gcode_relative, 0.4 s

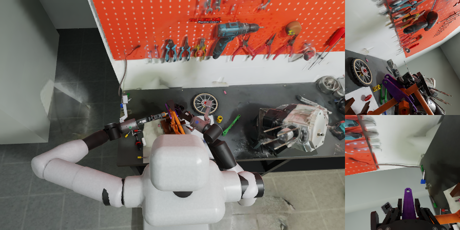R 439 5 197, 69 69 -23, -23 -9 -97, 25. L 394 62 201, 28 -96 2, -41 -10 91, 21. Camera -117 42 1152, 47 -3 -88, -5 -100 1

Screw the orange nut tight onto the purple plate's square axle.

T1 G91 G1 X0.0 Y0.0 Z0.0 A0.0 B0.0 C0.0 S0.0
T2 G91 G1 X1.7 Y-5.7 Z-0.2 A0.0 B0.0 C0.0 S6.2
